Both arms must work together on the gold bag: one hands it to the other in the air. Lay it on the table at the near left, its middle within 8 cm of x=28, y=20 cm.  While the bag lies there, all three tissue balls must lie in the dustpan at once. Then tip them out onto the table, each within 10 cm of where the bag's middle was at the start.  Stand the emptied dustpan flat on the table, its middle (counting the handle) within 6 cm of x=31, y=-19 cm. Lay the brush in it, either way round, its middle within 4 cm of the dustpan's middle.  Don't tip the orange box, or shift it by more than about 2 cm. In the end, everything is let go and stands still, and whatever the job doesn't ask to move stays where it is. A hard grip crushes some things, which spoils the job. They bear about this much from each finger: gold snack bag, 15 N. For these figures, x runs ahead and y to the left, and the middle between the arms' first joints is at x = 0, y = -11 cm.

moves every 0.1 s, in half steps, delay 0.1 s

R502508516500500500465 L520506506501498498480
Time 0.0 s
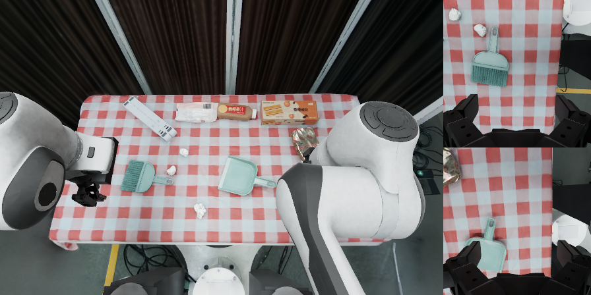C567 R555652285499600497495497400085e552564169 L430649291500600500498500400085e427564172

R503516528500500500465 L537510512501496498480
R509534556500500500467 L577522524500494496482
R514552581497500501481 L614536533500490493500
R527570606496496502500 L644550543499488490500
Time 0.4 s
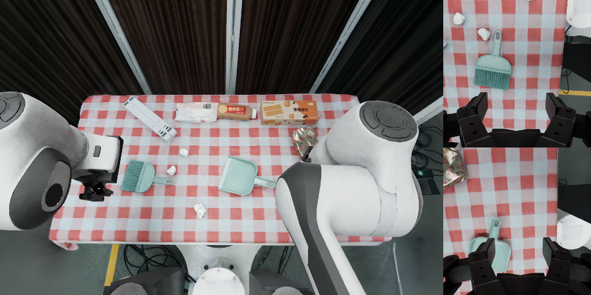C567 R555653288500600500495500400052e552563172 L435649292500600503499503400065e427564173

R539582623498494503500 L657560549498486489500
R551586624508480510500 L661566554496484488500
R557582618518470516500 L661564557493484488500
R559576605525460524500 L662562559493484488500
